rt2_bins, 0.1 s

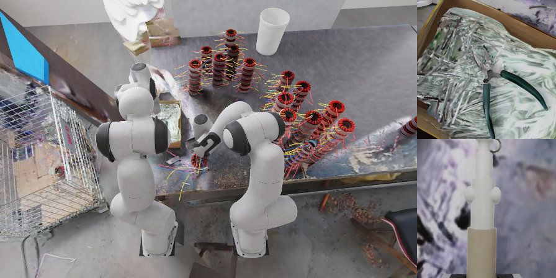R 450 13 37, 0 -1 -100, 40 -92 1, 19. L 599 293 234, -1 0 -100, -87 -50 1, 37. Camera -159 -18 1218, 48 0 -88, 0 -100 0

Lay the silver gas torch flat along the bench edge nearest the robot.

0 134 108 131 128 128 145 255 128 128 128 128 128 128 137
